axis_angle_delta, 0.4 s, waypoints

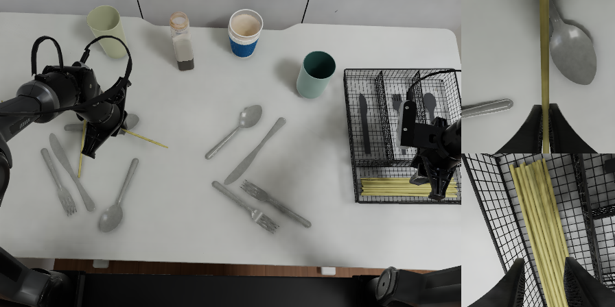R 234 -383 96, -11 8 -99, 96 -25 -12, 28. L 321 218 79, 10 -10 -99, 92 -37 13, 4. Camera -1 -1 845, 33 -1 -94, 1 -100 2

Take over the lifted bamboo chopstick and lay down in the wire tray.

right position: 0.3 10.6 1.8; rotation: 0.41 -0.12 -0.91 28.7; gripper: 2.8
left position: -1.3 -7.6 1.5; rotation: -0.41 -0.33 -0.85 29.1; gripper: 0.0
